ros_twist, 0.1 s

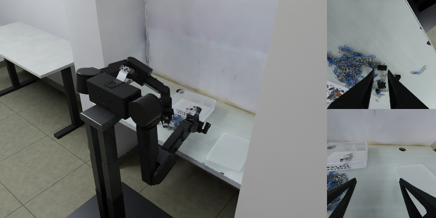R 443 -231 120, 93 0 -36, 0 -100 1, 99. L 385 2 33, 1 0 -100, -69 73 0, 31. Camera -818 -1002 1214, 63 53 -56, 65 -76 0

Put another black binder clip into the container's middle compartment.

right_twist: {linear: {x: 0.000, y: 0.000, z: 0.000}, angular: {x: 0.00, y: 0.00, z: 0.00}}
right_gripper: {position: 0.099}
left_twist: {linear: {x: 0.004, y: 0.004, z: -0.001}, angular: {x: 0.00, y: 0.00, z: 0.00}}
left_gripper: {position: 0.030}
